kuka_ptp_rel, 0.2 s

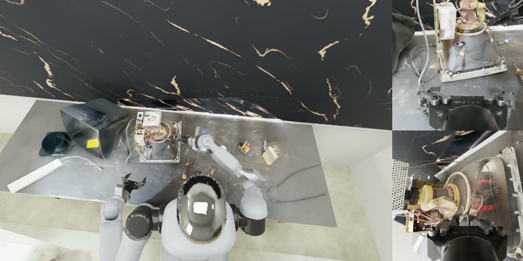R joints -29 72 -20 97 122 -24 47, 533 157 206, 40 74 -54, 2 -59 -81, 16. L joints 129 -72 -75 -135 -28 31 31, 296 353 160, 78 -20 -60, -25 -97 -1, 102. Camera -88 29 1347, 51 -3 -86, -3 -100 2

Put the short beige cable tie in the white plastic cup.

R: PTP_REL {A1 0.40, A2 1.11, A3 -0.73, A4 -2.14, A5 -1.04, A6 -0.03, A7 -1.32}
R: GRIP(15.7)
